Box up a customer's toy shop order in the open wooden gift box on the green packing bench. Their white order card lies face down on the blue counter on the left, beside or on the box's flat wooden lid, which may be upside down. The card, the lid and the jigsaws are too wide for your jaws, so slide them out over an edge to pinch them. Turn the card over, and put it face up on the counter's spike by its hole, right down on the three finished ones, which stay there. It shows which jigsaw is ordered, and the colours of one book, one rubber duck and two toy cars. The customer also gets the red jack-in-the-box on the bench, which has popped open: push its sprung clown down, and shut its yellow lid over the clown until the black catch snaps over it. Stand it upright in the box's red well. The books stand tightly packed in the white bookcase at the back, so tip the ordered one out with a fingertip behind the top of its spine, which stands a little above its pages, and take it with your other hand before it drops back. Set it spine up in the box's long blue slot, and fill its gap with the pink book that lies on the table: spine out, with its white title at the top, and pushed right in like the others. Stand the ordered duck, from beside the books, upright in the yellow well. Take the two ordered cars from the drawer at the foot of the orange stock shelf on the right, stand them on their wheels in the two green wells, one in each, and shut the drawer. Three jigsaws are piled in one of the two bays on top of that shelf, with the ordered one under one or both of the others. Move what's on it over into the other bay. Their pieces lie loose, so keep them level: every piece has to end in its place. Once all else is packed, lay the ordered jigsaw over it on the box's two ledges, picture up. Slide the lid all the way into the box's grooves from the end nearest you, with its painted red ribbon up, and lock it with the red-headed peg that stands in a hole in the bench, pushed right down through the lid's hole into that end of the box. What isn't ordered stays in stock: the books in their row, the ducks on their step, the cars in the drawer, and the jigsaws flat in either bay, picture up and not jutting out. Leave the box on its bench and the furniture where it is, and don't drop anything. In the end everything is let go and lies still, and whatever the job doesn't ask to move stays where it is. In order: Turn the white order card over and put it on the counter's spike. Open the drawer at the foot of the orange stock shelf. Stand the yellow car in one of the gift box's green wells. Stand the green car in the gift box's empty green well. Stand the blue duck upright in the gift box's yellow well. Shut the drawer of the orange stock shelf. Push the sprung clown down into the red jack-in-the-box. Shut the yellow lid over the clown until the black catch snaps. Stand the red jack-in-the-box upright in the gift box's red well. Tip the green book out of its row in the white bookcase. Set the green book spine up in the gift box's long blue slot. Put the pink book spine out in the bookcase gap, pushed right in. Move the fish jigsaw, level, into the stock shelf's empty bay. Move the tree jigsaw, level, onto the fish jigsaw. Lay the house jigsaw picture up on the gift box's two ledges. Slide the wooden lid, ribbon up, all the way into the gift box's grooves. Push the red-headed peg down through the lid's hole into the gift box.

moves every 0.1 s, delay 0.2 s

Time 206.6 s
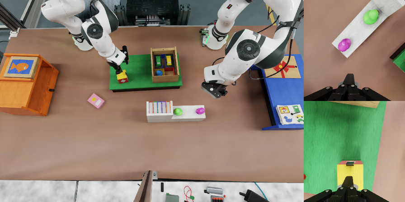C571 R448716375510599503523501403000e374595455 L576690328501600501429500570000e631600432

R499502501
R499502501
hold
hold
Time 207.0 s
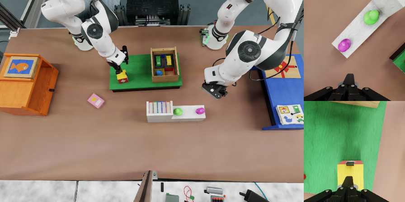C571 R447716375510599503523501403000e374595455 L576691328501600501428499570000e632600431

hold
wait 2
R500500500499500500540
R500500500499500500540
R500500500500500499540
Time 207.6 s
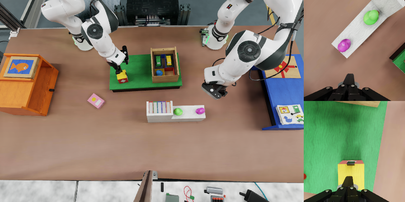C571 R447716375510599504523501403003e374595456 L576691328501600501428499570000e632600431

R501499500500500499540
R501500499500500499540
R501500500500500499540
R501500500500500499537
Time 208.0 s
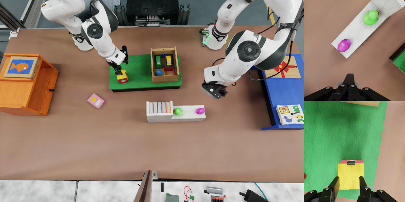C571 R447716375510599503523501403046e374595456 L576690328501600501428499570000e631600431

R501500500500500499524
R501500500500500500512
hold
hold
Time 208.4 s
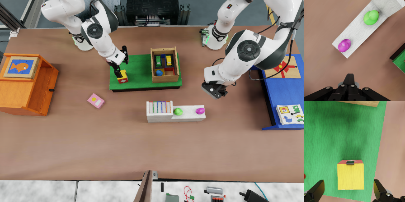C571 R447716375510599503523500403089e374595456 L576690328501600501428500570000e631600432

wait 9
R500508500
R499516500
R500516500
R500521499
R502523498
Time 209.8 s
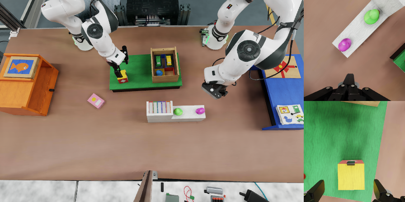C571 R447717376510599503523500403089e374595456 L576690328501600501428500570000e631600432

R502524497
R503520497
R503519497
R503517496
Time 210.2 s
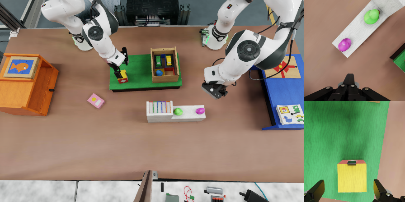C571 R446722376510599503523500403089e374595454 L576690328501600501428500570000e631600432

R503517496
R502518497
R502518497
R502517497
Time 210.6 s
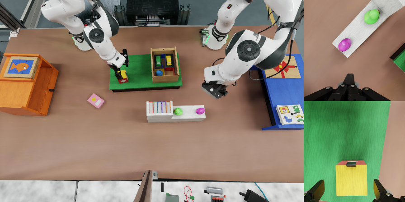C571 R446724376510599503523500403089e375595453 L576690328501600501428500570000e631600432

R502514497
R502511497
R502509497
R502508497
